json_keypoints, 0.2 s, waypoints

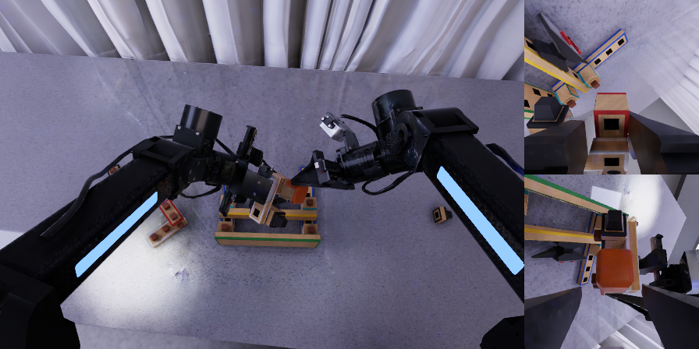R 371 -71 202, -1 78 -62, -26 60 76, 58. L 398 -1 160, 15 -72 -67, 78 -34 53, 31. Camera 150 -6 709, 42 3 -91, 2 -100 -2
{"right": {"points": [372.0, -165.2, 277.0, 381.5, -94.8, 172.8, 361.1, -48.1, 231.6]}, "left": {"points": [379.9, 85.8, 240.4, 417.7, -9.8, 173.4, 377.9, 7.5, 146.0]}}

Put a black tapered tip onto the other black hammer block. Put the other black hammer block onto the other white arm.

{"right": {"points": [370.4, -190.2, 293.1, 380.3, -119.6, 189.1, 357.0, -73.5, 247.1]}, "left": {"points": [378.8, 84.6, 240.7, 411.1, -8.6, 169.9, 382.2, 4.0, 149.9]}}
